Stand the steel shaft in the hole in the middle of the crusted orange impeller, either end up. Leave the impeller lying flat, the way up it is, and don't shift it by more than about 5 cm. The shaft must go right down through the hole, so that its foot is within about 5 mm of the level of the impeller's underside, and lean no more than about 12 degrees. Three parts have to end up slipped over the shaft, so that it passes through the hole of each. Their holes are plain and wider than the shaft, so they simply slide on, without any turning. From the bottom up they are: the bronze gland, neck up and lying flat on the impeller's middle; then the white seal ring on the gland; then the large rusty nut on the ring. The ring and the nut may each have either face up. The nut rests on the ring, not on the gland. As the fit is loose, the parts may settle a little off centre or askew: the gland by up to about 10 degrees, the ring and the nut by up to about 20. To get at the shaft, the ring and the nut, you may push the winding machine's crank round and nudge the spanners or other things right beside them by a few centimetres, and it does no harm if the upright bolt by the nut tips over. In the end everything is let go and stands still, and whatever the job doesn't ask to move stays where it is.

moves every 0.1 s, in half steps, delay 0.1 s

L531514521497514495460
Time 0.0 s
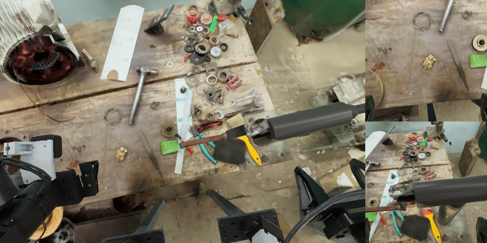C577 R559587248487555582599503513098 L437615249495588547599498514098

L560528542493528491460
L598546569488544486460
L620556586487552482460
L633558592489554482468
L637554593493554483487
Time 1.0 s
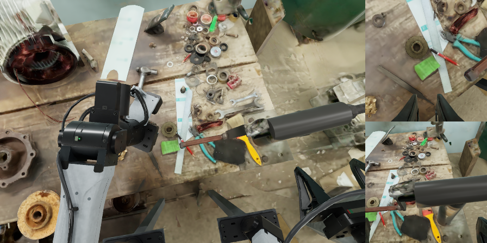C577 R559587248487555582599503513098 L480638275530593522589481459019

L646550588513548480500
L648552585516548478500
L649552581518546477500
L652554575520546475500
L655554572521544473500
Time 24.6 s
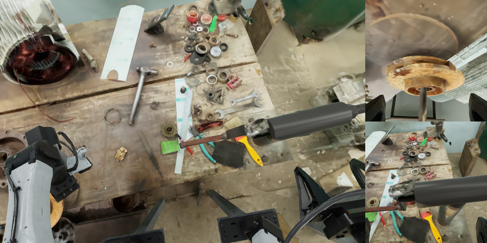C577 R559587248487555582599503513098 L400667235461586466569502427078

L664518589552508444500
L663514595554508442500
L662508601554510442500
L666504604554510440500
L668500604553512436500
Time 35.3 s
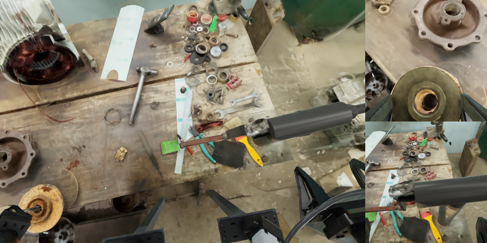C577 R559587248487555582599503513098 L374650214439570537552500585061

L506580499
L508594501
L508598501499504496490
L504588503
L502574502
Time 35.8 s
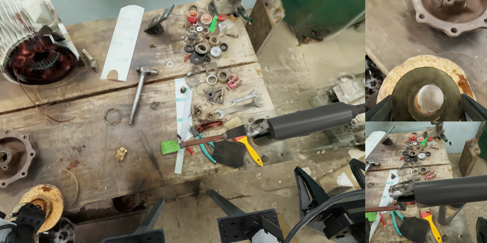C577 R559587248487555582599503513098 L376664214440571537552500585061

L500558502
L502550502
L504540503
L508532501
L510528500
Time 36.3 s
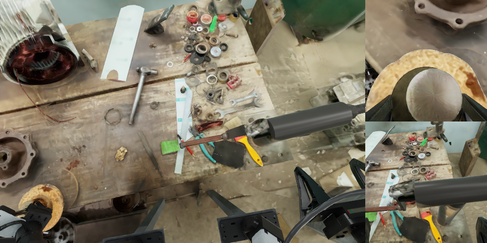C577 R559587248487555582599503513098 L375670214439570537552500585061

L512528498499504496490
L516530499499504494490
L516532499499504494490
L514530498499504494490
L510518500
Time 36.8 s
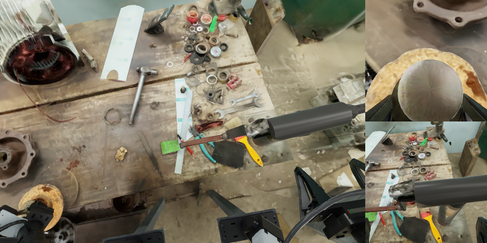C577 R559587248487555582599503513098 L375672215439570538553500585061

L504506501
hold
hold
hold
hold
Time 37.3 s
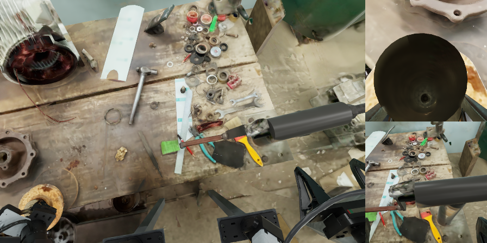C577 R559587248487555582599503513098 L376674215440570539554500584061

hold
L500500498500500498516
L500500498500500498516
L500500498500500498514
L504504499
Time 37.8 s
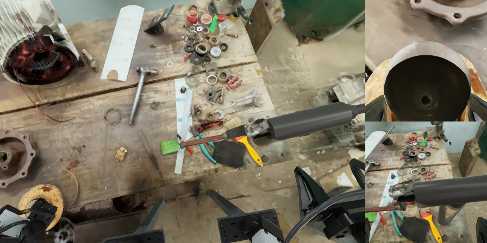C577 R559587248487555582599503513098 L375673215439569539554500584075

L507506497
L507506497
L525488486
L541470474
L572456479497504495500
L601458492496510489500
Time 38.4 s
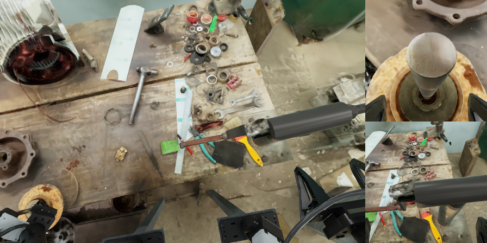C577 R559587248487555582599503513098 L378669213438568539554500584075

L625494540490524474500
L641526581486534463500
L643544606480542458500
L633536603480538462500
L620522598480534471500
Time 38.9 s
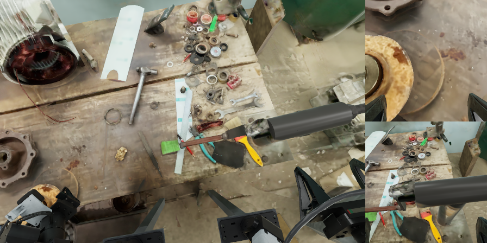C577 R559587248487555582599503513098 L401664228457575550574498567075

L614518597480532474500
L612516597481530481500
L608514598482528485500
L607512600484524489500
L607512600485522494500
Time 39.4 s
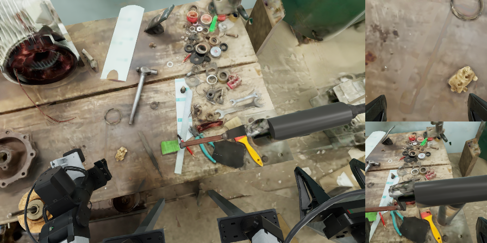C577 R559587248487555582599503513098 L427666252485584552591492540075

L607512600486520498500
L607512600490518500500
L607512600491516503500
L609514601495514503500
L611514601499512506500
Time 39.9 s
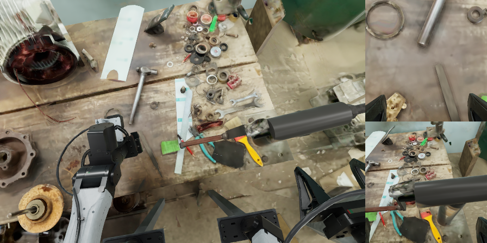C577 R559587248487555582599503513098 L453667275498588548598492518075

L613516601501510508500
L615516604505510509500
L615518604507510509500
L615522602509508509500
L616524600509508509500
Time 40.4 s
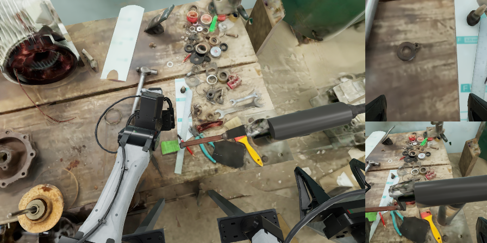C577 R559587248487555582599503513098 L480669296504586550600494503075

L618530598511508510500
L620534596513508508500
L619542592515508508500
L621546590517508509500
L610550583519506507500
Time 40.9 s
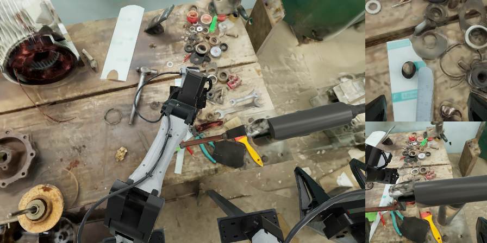C577 R559587248487555582599503513098 L507673318508581558600497491075

L599552575519506505500
L570548554515502506500
L548540542513500506500
L521528524509498508500
L506520513505498507500
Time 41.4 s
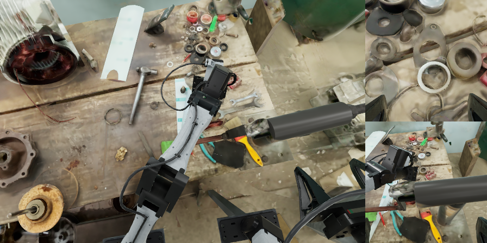C577 R559587248487555582599503513098 L525679330512574566599498485075

L501518506503496507500
L501518506501496504500
L499522504501496506500
L500526502499498506500
L498528498499498506500
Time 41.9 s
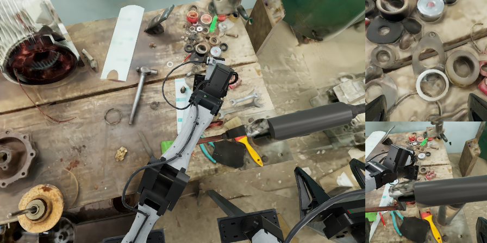C577 R559587248487555582599503513098 L525678331511573568599499485075

L500520498
L502506498
hold
hold
L498504498
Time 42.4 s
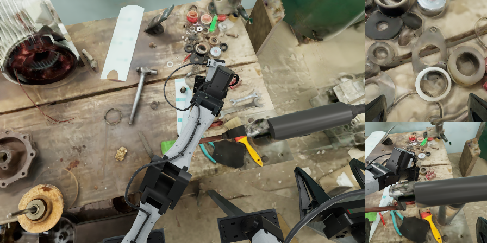C577 R559587248487555582599503513098 L526681331509573568599501486075

L498504498
L498504498
L496504497
L496504497
L498504498
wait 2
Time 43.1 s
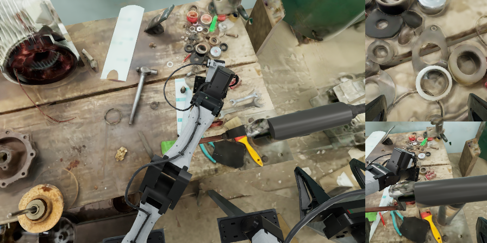C577 R559587248487555582599503513098 L525682331509573567599501486075

hold
L503502509500512500477
L508504515500526500477
L515512521500536498487
L516516529501542496500
L512524526501532496500
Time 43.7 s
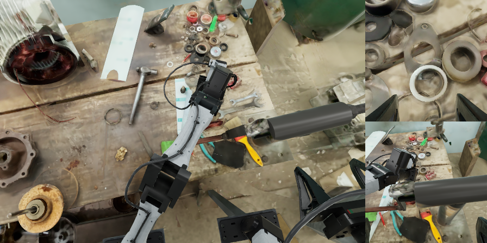C577 R559587248487555582599503513098 L527684332515574565597502475053

L513526518503522496500
L517522509503514496500
L515516506503510494500
L511510506503506494500
L510508504503504496500
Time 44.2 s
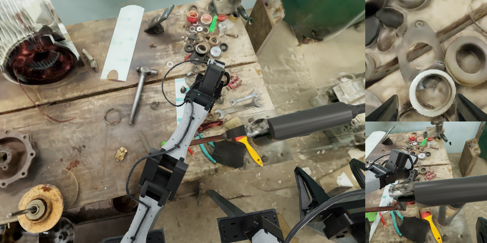C577 R559587248487555582599503513098 L527688334522574563594502466053

L508508501
L506510501
L504510499
L504510499
L504510499
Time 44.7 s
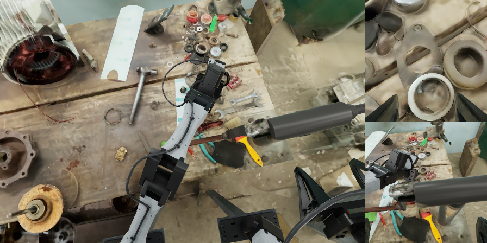C577 R559587248487555582599503513098 L527688335523573564594501465053

L504506499
hold
hold
hold
hold
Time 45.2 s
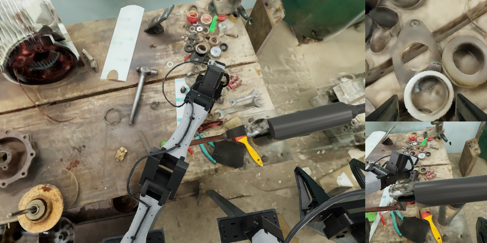C577 R559587248487555582599503513098 L527690335524574563593501464053

L500496502
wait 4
L500498502500500500460
L500496502500500500460
L500496500500500500461
L502496500500500500461
L502496500500500500461
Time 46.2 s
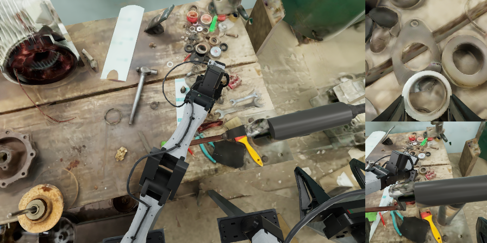C577 R559587248487555582599503513098 L528690335524574563593501464040

L485466490498498500490
L469438479494496501490
L427420452486490502490
L388398429479484503490
L357384420482476501490
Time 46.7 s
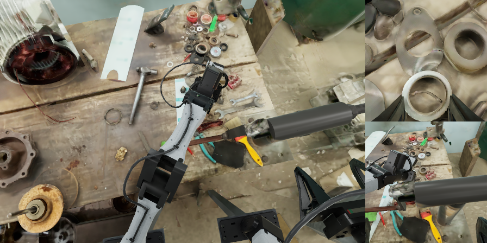C577 R559587248487555582599503513098 L523688330522578559594500465040

L347382421484472497490
L350400413486472498490
L355418406484474497490
L360432398484474497490
L361434395486472496490
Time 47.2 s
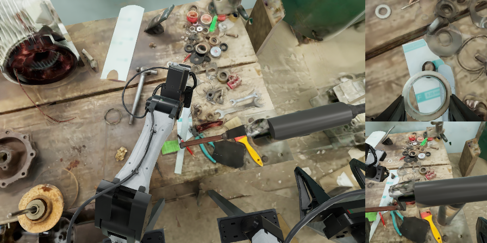C577 R559587248487555582599503513098 L493670315511584553598499481040

L361434393488472496490
L362434391490470496490
L364438389495470495490
L367444385495470495490
L370450380496468497490
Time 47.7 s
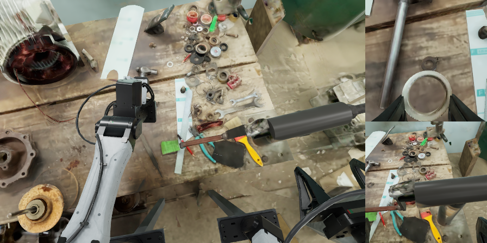C577 R559587248487555582599503513098 L464659297502587550600496501040

L373452380498468498490
L376456377500468500490
L378458377502468500490
L381462373504466503490
L385466372503466505490
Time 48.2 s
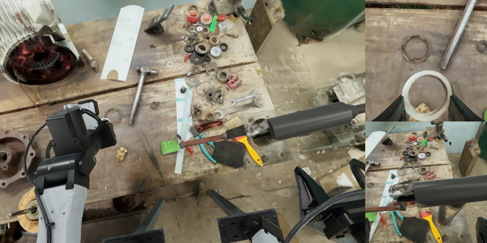C577 R559587248487555582599503513098 L435649276490585551596496527040

L387468370505464507490
L391470371507464507490
L393476369507462509490
L397478370506462511490
L399482370506462511490
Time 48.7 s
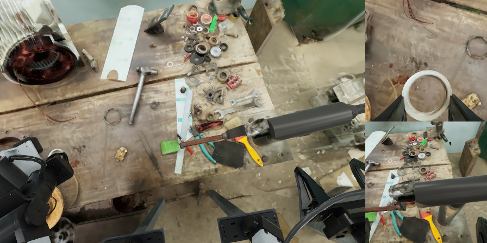C577 R559587248487555582599503513098 L407641252469581550584498555040

L401486373506462513490
L401494375508462513490
L402496379510462514490
L411504397510468512490
L421508414510474512490
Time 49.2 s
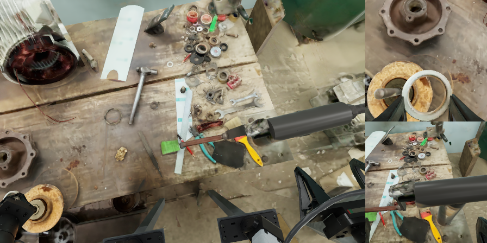C577 R559587248487555582599503513098 L384640224449577538561500579040

L449526451507486509490
L472542475505494507490
L493532495505500505490
L498512502505502507490
L495496503505502507490
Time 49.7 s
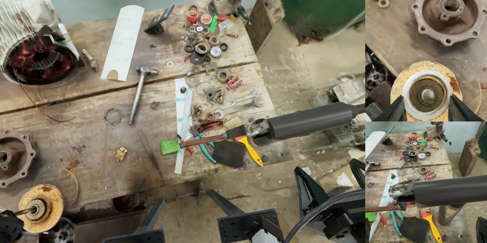C577 R559587248487555582599503513098 L375646214444575534552500585040

L498496502503502507490
hold
hold
L504500499
L504498499
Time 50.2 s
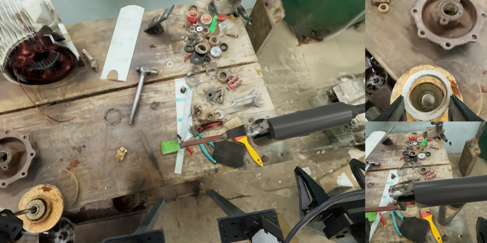C577 R559587248487555582599503513098 L375646215443574536553500585040

L502492498
L502492498
L500494500
hold
hold
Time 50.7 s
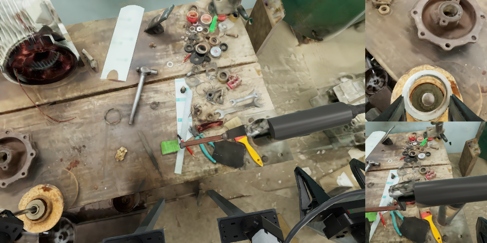C577 R559587248487555582599503513098 L375645215442573536553500585040

hold
L504512499
L509522495500498498490
L511530496
L507528497
L498524498
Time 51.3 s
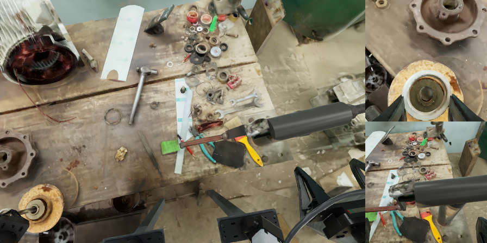C577 R559587248487555582599503513098 L377649214443574536553500585040

L496522499
L496534499
L496544499
L496562497
L494568497
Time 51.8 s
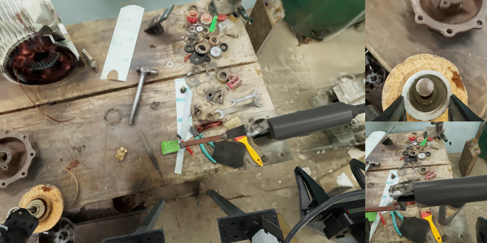C577 R559587248487555582599503513098 L378657214443574536553500585040

L492566499
L490560500
L488542502
L486532502
L488518502
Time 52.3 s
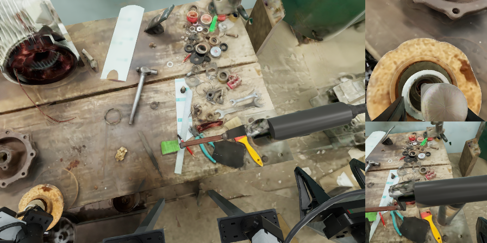C577 R559587248487555582599503513098 L379669213443574535552499585040

L490510500
L494506501
L496506499
L498510500
L500510498
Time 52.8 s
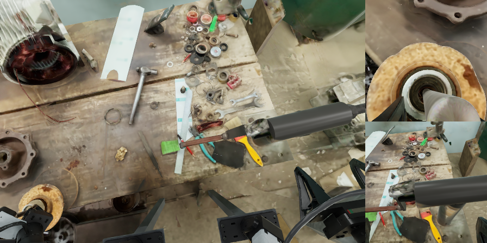C577 R559587248487555582599503513098 L377670213441572536552500585040

L500510498
L502506498
L502504500
hold
hold
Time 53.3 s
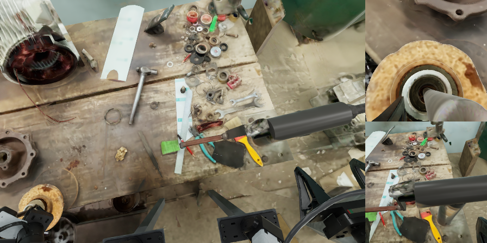C577 R559587248487555582599503513098 L377671213442573536552500585040

hold
L500500500500500500517
L500500500500500500517
L500500500500500500516
hold
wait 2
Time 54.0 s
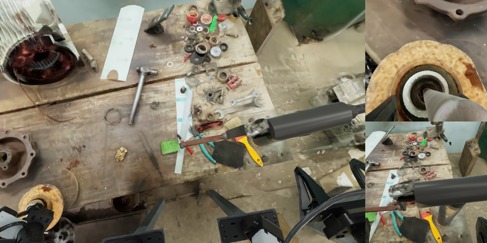C577 R559587248487555582599503513098 L377671213442573536552500585056

hold
L518484489
L536466479
L570454483498506498500
L596448493495514493500
L619480540491532480500
L633512582485546467500
L636528609482556463500
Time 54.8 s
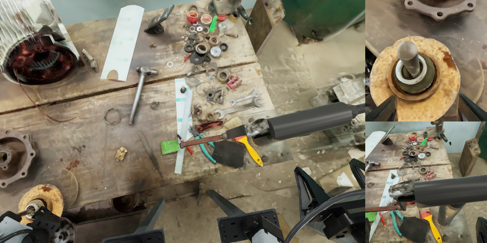C577 R559587248487555582599503513098 L390662215445573541560500580056

L628518608481552469500
L620508600480548474500
L616502598481544479500
L614502595481542483500
L615500593482540487500
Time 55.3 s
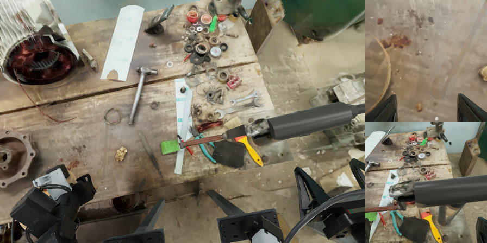C577 R559587248487555582599503513098 L420667243484586548590493543056

L615498591483540491500
L615496593485538494500
L617496592486536496500
L617496592488534496500
L619498588490532498500
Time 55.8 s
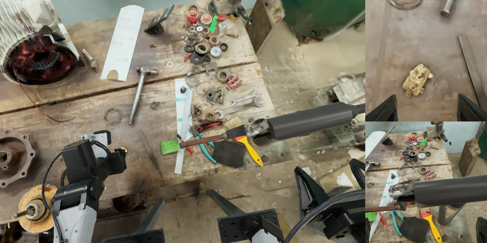C577 R559587248487555582599503513098 L444669262503590543598490514056

L619498588490530498500
L624500587492528501500
L626502585494526501500
L629506578496526501500
L630508574498524502500
